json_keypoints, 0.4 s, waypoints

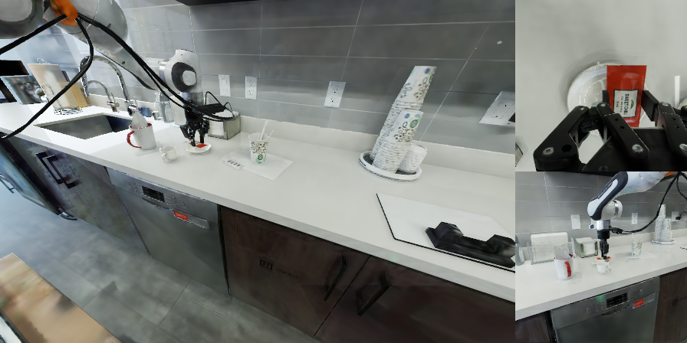R 718 83 50, -2 2 -100, -98 18 3, 45. Camera 162 -456 359, 78 32 -53, 40 -91 4
{"arm": {"points": [721.0, 81.0, 169.7, 750.2, 77.4, 48.9, 685.9, 88.9, 50.6]}}

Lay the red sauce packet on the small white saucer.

{"arm": {"points": [735.5, 99.5, 161.7, 747.5, 96.9, 41.7, 722.4, 102.0, 41.8]}}
